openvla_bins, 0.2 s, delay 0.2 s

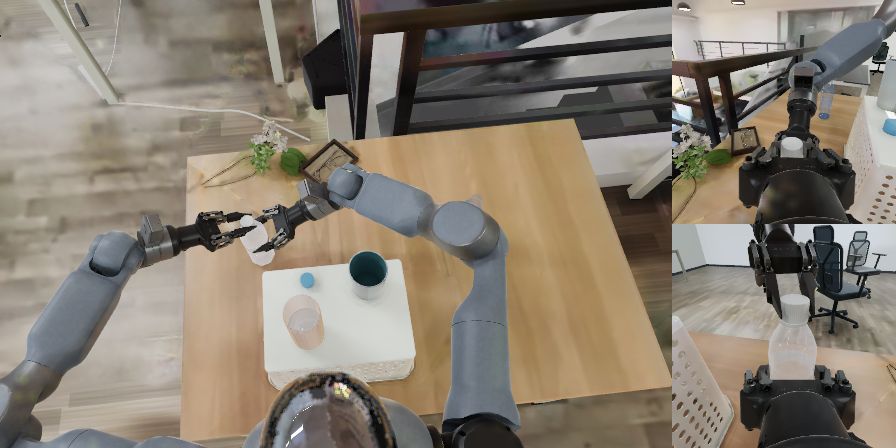R -209 40 1231, -81 44 38, -29 -87 40, 63. L -201 -6 1139, 84 -23 50, 45 81 -38, 32. Camera 1250, -2 -41 -91

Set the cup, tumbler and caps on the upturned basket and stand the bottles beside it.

135 125 128 127 133 142 56 135 125 127 128 115 100 0
